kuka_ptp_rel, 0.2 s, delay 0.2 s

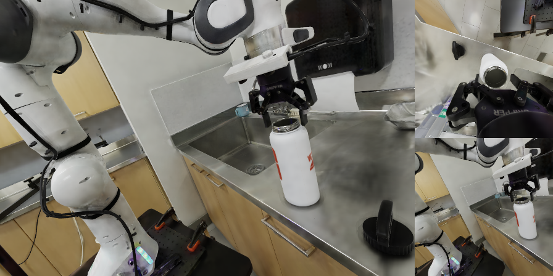R joints -17 -2 -32 -119 -1 118 -44, 354 -412 473, 0 -1 -100, 10 99 -1, 88. Camera -73 -581 641, 66 69 -29, 61 -72 -34

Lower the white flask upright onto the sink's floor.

PTP_REL {A1 -0.05, A2 0.01, A3 -0.01, A4 -0.13, A5 0.07, A6 0.14, A7 -0.05}
GRIP(44.4)
